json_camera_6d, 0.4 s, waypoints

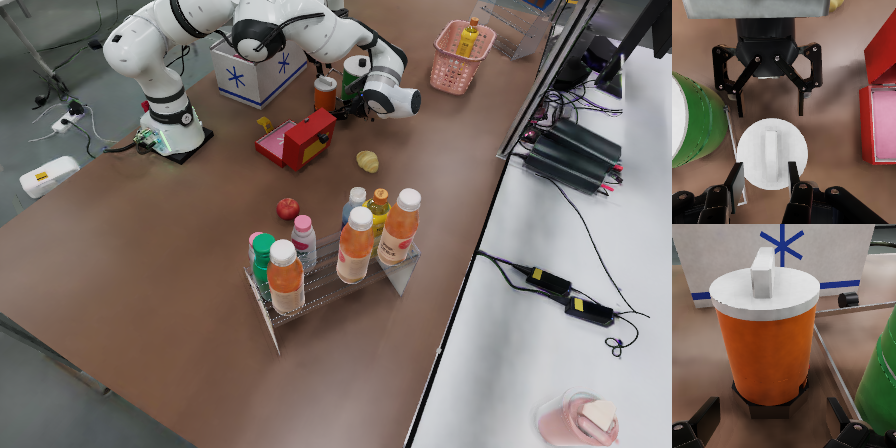R 0 -422 1346, -69 -16 71, 63 -61 48, 87. L -41 -535 1254, 14 69 71, -63 61 -47, 40. Camera 877, 5 -59 -81
{"right": {"position": [0.000, -0.422, 1.346], "rotation": [-0.357, -0.778, -0.517, 0.633, -0.608, 0.479], "gripper": 0.087}, "left": {"position": [-0.041, -0.535, 1.254], "rotation": [0.762, 0.383, -0.521, -0.632, 0.613, -0.473], "gripper": 0.040}}

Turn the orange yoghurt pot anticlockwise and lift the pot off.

{"right": {"position": [-0.020, -0.427, 1.359], "rotation": [-0.376, -0.787, -0.490, 0.629, -0.605, 0.489], "gripper": 0.087}, "left": {"position": [-0.035, -0.504, 1.278], "rotation": [0.770, 0.372, -0.518, -0.622, 0.618, -0.482], "gripper": 0.040}}
